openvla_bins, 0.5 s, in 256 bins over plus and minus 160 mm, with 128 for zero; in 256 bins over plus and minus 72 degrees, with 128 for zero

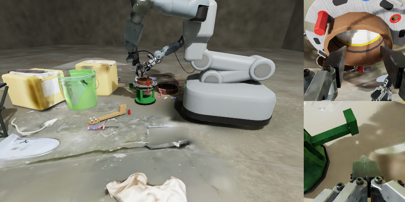R -110 -262 1642, -60 80 -9, -47 -26 85, 0. L -99 -220 1338, 18 61 77, -92 -16 35, 43. Camera 603, 0 -92 -40

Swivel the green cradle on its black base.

91 150 114 138 178 129 0 101 161 65 128 123 126 151
